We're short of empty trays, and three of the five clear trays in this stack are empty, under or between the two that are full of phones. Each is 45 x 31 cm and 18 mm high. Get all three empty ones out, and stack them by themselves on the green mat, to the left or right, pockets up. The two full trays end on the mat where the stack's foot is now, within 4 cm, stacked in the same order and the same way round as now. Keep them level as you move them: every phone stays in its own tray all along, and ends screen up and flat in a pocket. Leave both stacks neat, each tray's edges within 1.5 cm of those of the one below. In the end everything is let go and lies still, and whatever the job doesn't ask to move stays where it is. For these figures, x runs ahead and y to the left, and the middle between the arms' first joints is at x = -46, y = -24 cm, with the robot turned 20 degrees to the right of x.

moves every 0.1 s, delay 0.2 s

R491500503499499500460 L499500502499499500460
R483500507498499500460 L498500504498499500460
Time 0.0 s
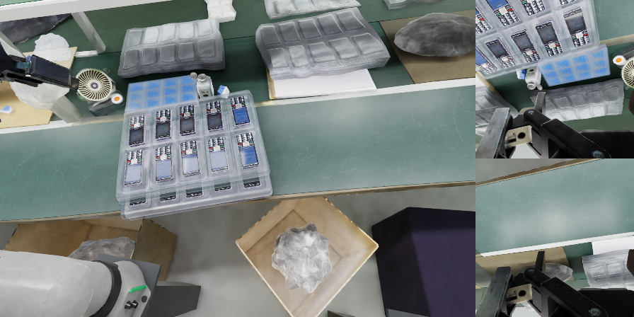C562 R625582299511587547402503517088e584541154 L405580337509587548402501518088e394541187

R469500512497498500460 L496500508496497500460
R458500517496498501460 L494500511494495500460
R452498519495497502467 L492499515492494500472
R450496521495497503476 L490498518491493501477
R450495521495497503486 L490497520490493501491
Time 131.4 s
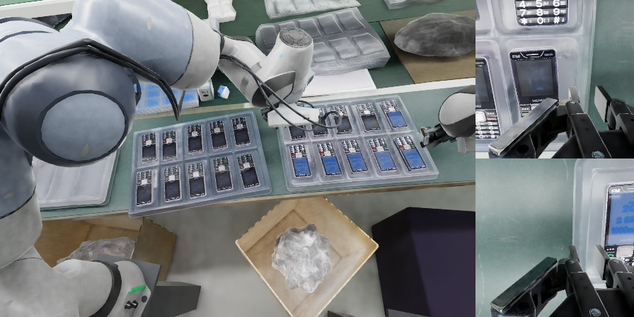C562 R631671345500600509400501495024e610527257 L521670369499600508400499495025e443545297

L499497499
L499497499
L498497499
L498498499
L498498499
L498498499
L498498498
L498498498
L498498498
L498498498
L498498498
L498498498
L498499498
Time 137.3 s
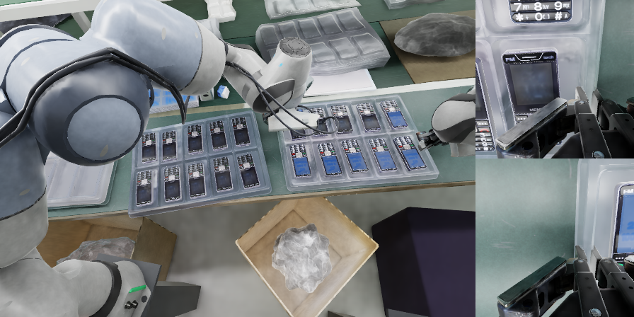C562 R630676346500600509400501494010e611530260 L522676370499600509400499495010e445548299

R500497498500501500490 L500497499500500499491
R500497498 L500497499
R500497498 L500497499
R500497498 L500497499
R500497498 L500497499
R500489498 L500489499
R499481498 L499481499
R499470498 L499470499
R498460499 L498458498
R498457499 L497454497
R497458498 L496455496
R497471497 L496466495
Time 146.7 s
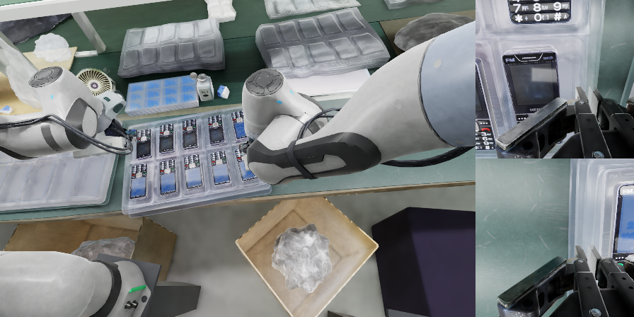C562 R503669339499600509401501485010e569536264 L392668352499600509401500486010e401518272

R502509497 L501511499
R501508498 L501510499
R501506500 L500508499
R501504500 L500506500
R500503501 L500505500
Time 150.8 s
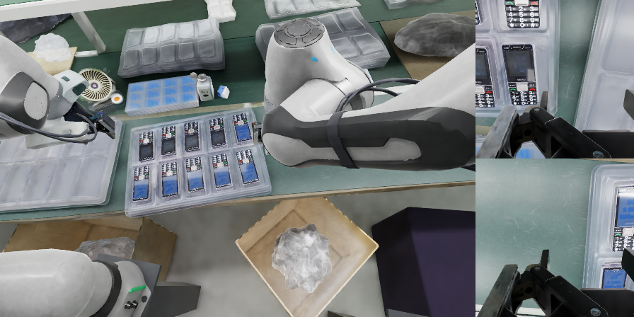C562 R514644336499600509401501485080e579522247 L383644346499600509402500482080e400514244

R503498497 L497497497
R501498498 L500497498
R500498500 L501498499
hold
R498501502
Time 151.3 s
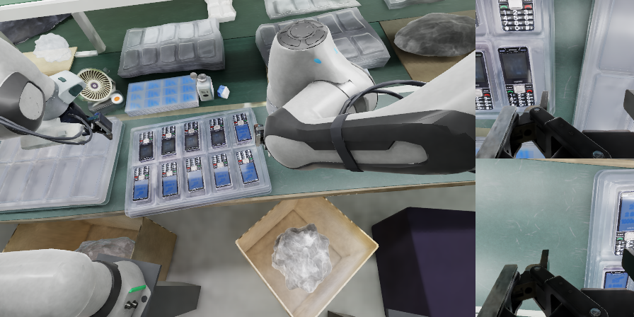C562 R516644334500600508401501485080e579522246 L382644345499600509401500485080e400514243

R499501502
R499502501
R499501501
hold
hold
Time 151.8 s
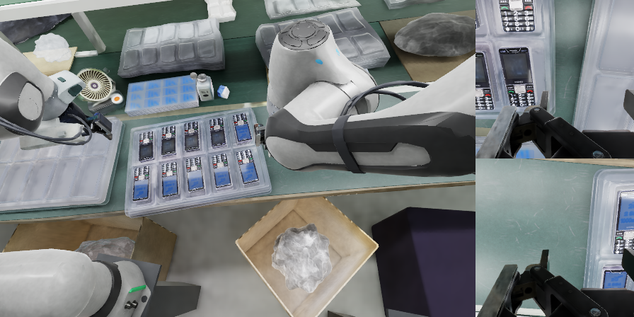C562 R516643334499600509401501485080e579522245 L382643345499600509401500485080e400514242

hold
hold
hold
hold
hold
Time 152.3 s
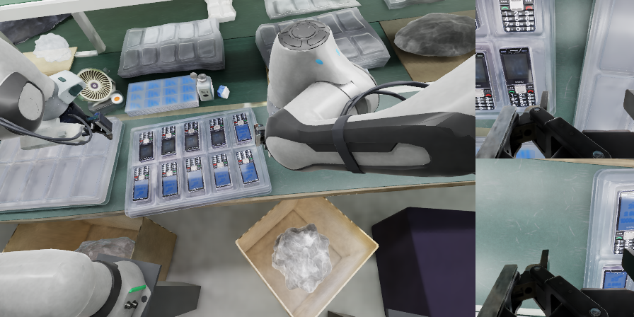C562 R516643334499600509401501485080e579522245 L382643345499600509401500485080e400514242

hold
hold
hold
hold
hold
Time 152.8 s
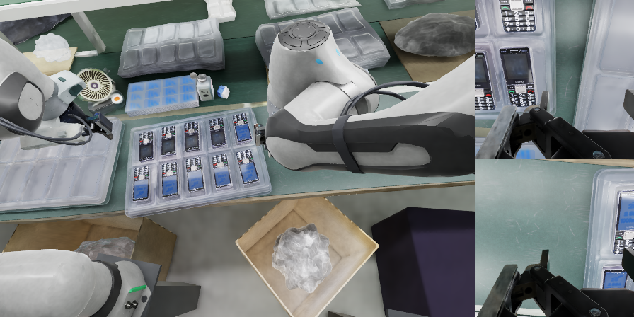C562 R516643334499600509401501485080e579522245 L382643345499600509401500485080e400514242

done
